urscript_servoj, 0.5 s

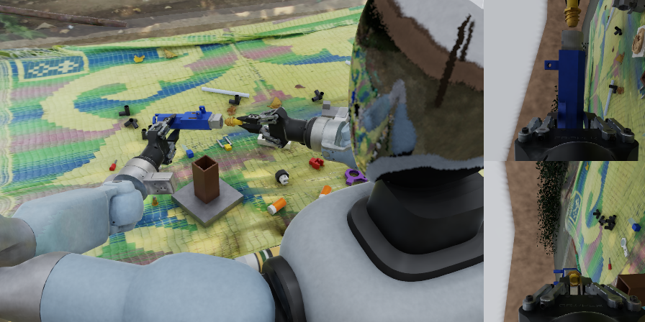R joints 59 50 -116 118 -160 19 -34, 565 -2 254, 74 64 -19, -14 -13 -98, 15. L joints -32 -32 91 -98 -7 1 -32, 650 136 225, 83 -56 -3, -13 -14 -98, 36. Camera -243 272 883, 71 -24 -66, -32 -95 0
servoj([1.0286, 0.8775, -2.0203, 2.0557, -2.7998, 0.3397, -0.5854]) # right
rq_move(218) # right
servoj([-0.5534, -0.5528, 1.5922, -1.7137, -0.1252, 0.0127, -0.5580]) # left
rq_move(167) # left

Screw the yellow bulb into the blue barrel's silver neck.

servoj([1.0406, 0.9028, -2.0406, 2.0533, -2.7788, 0.3430, -0.6167]) # right
rq_move(255) # right
servoj([-0.5523, -0.5553, 1.5879, -1.7145, -0.1293, 0.0149, -0.5582]) # left
rq_move(255) # left
